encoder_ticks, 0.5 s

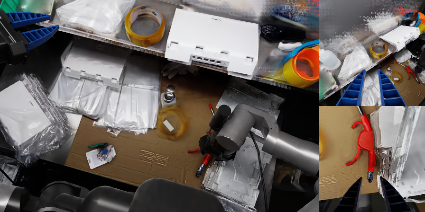R joints -87 -61 86 -114 -99 72 -11, 264 -139 85, -19 4 -98, -18 -98 0, 38. L joints -115 116 -56 -93 -50 -79 -79, 364 307 596, 71 -50 -50, -57 -82 0, 26. Camera 135 14 1062, 26 7 -96, 27 -96 0
1062,1349,3030,754,927,2867,1924,38,744,3371,1410,992,1481,1150,1146,26

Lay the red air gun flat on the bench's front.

1099,1453,3095,810,1013,2847,1972,34,744,3371,1410,992,1481,1150,1146,26
